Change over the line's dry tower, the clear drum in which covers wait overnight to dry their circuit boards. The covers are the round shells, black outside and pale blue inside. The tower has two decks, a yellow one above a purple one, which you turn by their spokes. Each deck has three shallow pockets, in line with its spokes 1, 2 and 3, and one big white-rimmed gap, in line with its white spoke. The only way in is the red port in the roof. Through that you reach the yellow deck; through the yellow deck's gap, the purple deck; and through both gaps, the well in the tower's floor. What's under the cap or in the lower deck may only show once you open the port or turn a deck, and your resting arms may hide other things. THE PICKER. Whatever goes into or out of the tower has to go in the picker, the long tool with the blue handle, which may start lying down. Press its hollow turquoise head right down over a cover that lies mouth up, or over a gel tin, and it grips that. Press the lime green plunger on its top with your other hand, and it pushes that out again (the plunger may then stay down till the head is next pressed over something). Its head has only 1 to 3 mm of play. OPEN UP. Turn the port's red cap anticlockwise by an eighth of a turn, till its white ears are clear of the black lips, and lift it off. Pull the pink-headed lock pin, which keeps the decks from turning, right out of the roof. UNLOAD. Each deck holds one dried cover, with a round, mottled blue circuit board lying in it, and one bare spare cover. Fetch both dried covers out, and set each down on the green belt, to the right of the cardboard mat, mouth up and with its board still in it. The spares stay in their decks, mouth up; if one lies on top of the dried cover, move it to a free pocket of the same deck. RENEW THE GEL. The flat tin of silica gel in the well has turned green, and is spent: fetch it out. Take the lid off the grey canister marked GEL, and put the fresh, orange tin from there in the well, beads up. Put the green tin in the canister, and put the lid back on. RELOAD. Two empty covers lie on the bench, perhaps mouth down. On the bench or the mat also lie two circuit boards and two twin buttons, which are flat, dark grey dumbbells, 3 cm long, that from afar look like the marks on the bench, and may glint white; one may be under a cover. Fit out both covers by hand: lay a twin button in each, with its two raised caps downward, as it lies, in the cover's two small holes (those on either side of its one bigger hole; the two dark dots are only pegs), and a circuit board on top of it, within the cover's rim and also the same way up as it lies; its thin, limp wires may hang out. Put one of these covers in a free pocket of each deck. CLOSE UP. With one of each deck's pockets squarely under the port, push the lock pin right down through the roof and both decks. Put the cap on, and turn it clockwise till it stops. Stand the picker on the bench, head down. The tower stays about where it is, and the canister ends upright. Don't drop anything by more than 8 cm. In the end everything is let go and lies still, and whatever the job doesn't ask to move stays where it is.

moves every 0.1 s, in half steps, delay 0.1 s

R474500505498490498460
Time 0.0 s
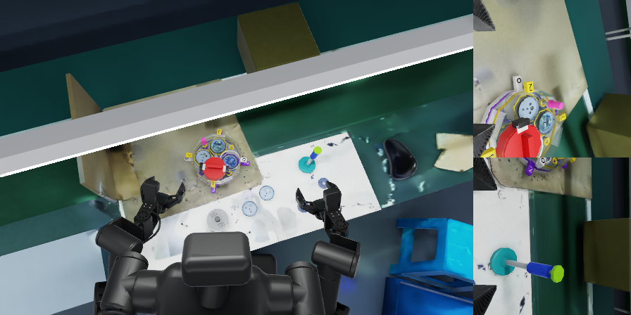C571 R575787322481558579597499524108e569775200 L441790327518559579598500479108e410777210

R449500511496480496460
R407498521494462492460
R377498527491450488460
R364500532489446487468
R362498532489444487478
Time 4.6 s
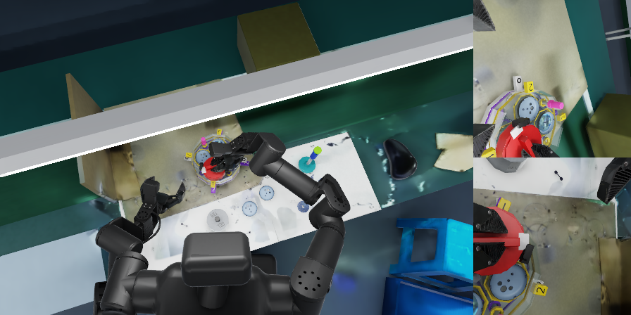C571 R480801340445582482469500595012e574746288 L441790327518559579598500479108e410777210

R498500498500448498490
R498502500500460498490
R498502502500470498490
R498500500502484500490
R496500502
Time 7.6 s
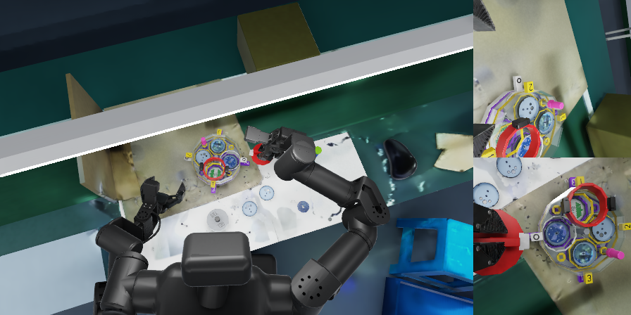C571 R529785350470594514524493597012e596731279 L441790327518559579598500479108e410777210

R562620491504538528490
R564622492502540528490
R564620492501540526490
R562618495503538526490
R534604490501524518490
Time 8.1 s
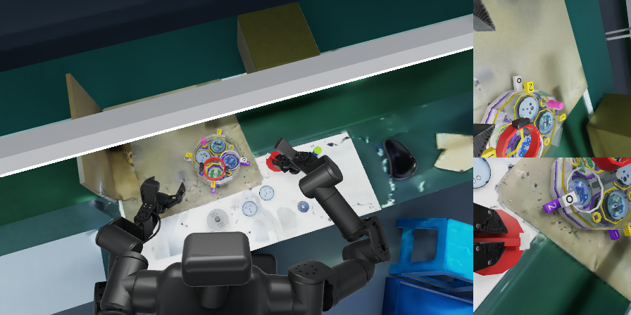C571 R547813352459585534558495581012e601753255 L441790327518559579598500479108e410777210

R515592487499514510490
R494558494498504506490
R492538494
R488514499
R486502499
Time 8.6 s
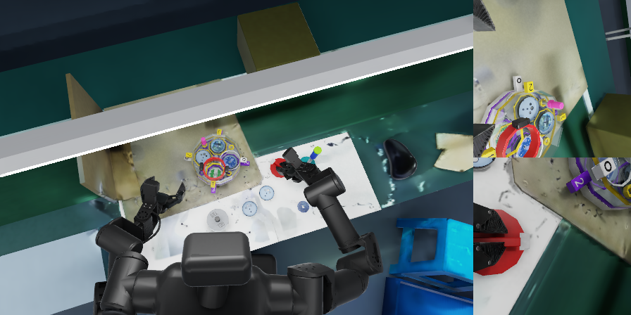C571 R552830351458583538566499575012e599760247 L441790327518559579598500479108e410777210

R486500497500498504524
R488500497500498504524
R488500497500498502520
R488496499500498502508
R490496499
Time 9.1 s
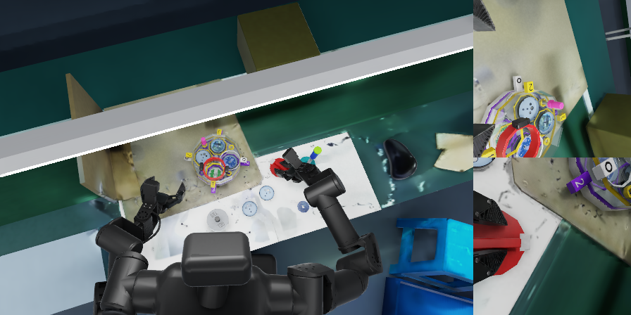C571 R551830351457582538565499576033e599760247 L441790327518559579598500479108e410777210

R494498500
R496498500
hold
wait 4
R507478490
R517456477500498500500
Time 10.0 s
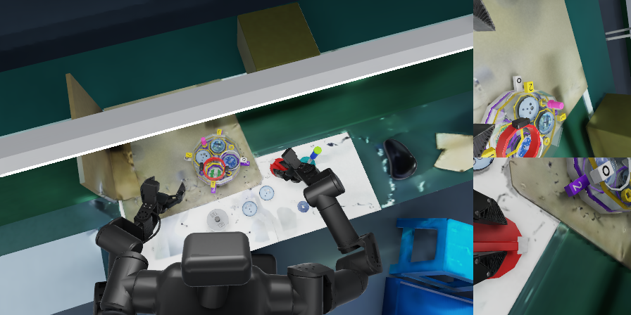C571 R550830350457582537565500576034e598760247 L441790327518559579598500479108e410777210

R489430487495478486506
R452416501491458474506
R413398529492444468500
R406402539492440464500
R390410544497444476500
